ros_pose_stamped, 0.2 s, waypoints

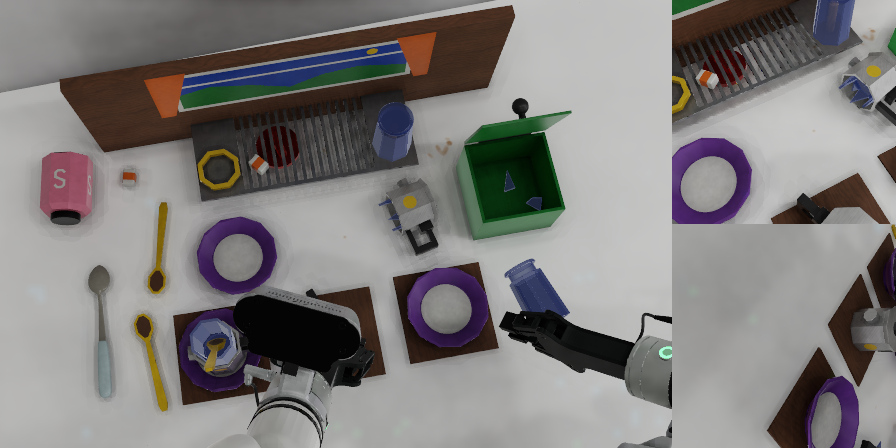R 287 -154 88, 47 57 -68, 43 52 74, 13. L 307 39 77, 45 -22 -87, -43 -90 1, 62. Camera 174 51 929, 29 -5 -96, -16 -99 0
right_pose: {position: {x: 0.2874, y: -0.1540, z: 0.0876}, orientation: {x: 0.306, y: 0.863, z: 0.379, w: 0.135}}
right_gripper: {position: 0.0132}
left_pose: {position: {x: 0.3075, y: 0.0389, z: 0.0769}, orientation: {x: 0.943, y: -0.211, z: 0.250, w: 0.059}}
left_gripper: {position: 0.0620}

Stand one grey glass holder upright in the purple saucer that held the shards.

right_pose: {position: {x: 0.2871, y: -0.1543, z: 0.0873}, orientation: {x: 0.307, y: 0.863, z: 0.379, w: 0.134}}
right_gripper: {position: 0.0130}
left_pose: {position: {x: 0.3115, y: 0.0380, z: 0.0630}, orientation: {x: 0.943, y: -0.213, z: 0.251, w: 0.057}}
